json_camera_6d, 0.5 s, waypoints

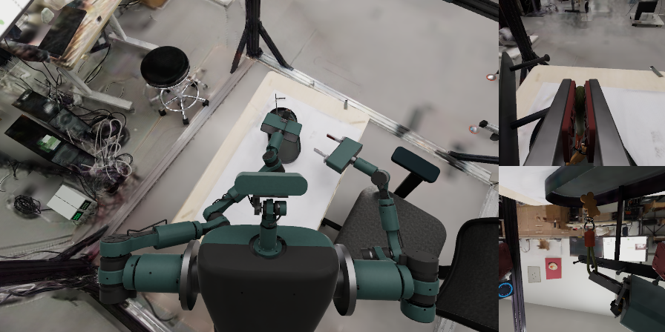R 327 -101 1152, -70 -52 49, -68 69 -24, 85. L 166 -232 1116, 33 -71 61, 93 36 -9, 4. Camera 1185, -1 -33 -95
{"right": {"position": [0.327, -0.101, 1.152], "rotation": [0.215, 0.503, 0.837, -0.678, 0.694, -0.243], "gripper": 0.085}, "left": {"position": [0.166, -0.232, 1.116], "rotation": [0.155, -0.601, -0.784, 0.929, 0.358, -0.090], "gripper": 0.004}}

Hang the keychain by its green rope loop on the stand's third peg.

{"right": {"position": [0.327, -0.104, 1.149], "rotation": [0.213, 0.495, 0.842, -0.681, 0.694, -0.236], "gripper": 0.086}, "left": {"position": [0.156, -0.238, 1.111], "rotation": [0.153, -0.602, -0.784, 0.930, 0.356, -0.092], "gripper": 0.000}}
